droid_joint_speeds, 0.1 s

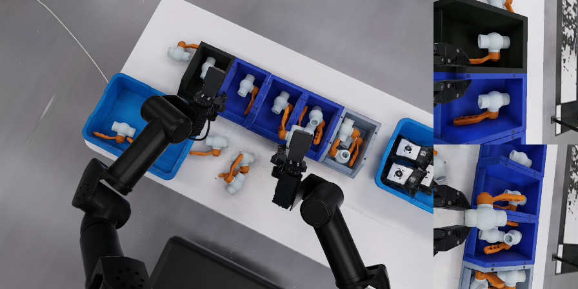R joints -41 -11 52 -87 -88 46 -70, 515 38 113, 54 8 -84, 16 -99 1, 28. L joints -32 35 -24 -82 65 57 29, 587 308 67, 58 1 -82, 2 -100 0, 23. Camera 210 125 1410, 17 8 -98, 45 -89 0

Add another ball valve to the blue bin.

[0.03, -0.01, -0.03, 0.20, 0.32, -0.37, 0.19, 1.00, 0.00, 0.00, 0.00, 0.00, 0.00, 0.00, 0.00, 1.00]
